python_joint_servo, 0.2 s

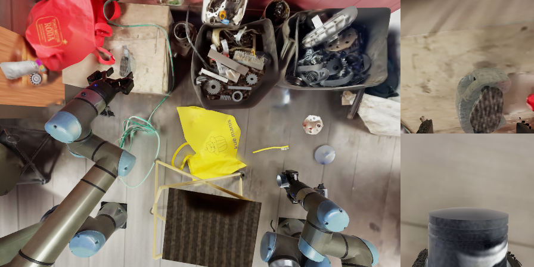R joints 80 -108 147 -130 -90 -109, 289 -382 58, 0 1 -100, -99 -17 0, 62. L joints 66 -72 110 -170 -81 -10, 702 349 206, 67 -12 -73, 17 98 0, 72. Camera 560 18 864, -10 3 -99, 8 -100 -3
right.servo_j([1.400, -1.887, 2.574, -2.270, -1.565, -1.900])
right.gripper.move(0.062)
left.servo_j([1.151, -1.258, 1.917, -2.974, -1.414, -0.170])
left.gripper.move(0.072)

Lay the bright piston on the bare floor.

right.servo_j([1.400, -1.851, 2.596, -2.326, -1.565, -1.900])
right.gripper.move(0.022)
left.gripper.move(0.073)
